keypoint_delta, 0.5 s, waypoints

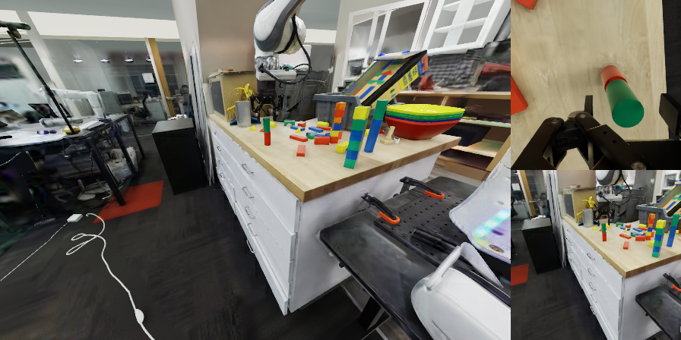R 40 137 708, -2 100 -2, -97 -3 -25, 66. Camera 250, -3 47 88, 100 6 0

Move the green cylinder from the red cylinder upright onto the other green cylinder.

R496509503510498506501503503
